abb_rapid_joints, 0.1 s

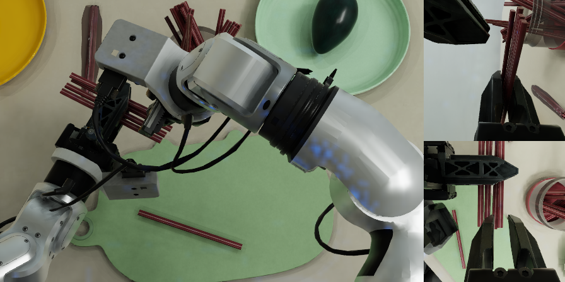R joints -96 -25 70 28 75 72 21, 332 46 131, 19 38 -90, 90 -44 1, 14. L joints -35 57 -68 -14 25 26 22, 363 90 104, 89 -45 -2, -1 1 -100, 5. Camera 26 -20 833, 36 2 -93, 0 -100 -2
T_ROB_R: MoveAbsJ [-95.6,-24.5,70.3,28.1,75.0,71.7,21.0], vmax, fine, tool0;
T_ROB_R: g_MoveTo 14.3;
T_ROB_L: MoveAbsJ [-35.3,56.7,-67.6,-13.5,25.0,25.6,21.5], vmax, fine, tool0;
T_ROB_L: g_MoveTo 5.3;

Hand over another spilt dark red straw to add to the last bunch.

T_ROB_R: MoveAbsJ [-95.0,-24.4,69.8,27.9,75.6,71.9,19.6], vmax, fine, tool0;
T_ROB_R: g_MoveTo 13.3;
T_ROB_L: g_MoveTo 0.0;
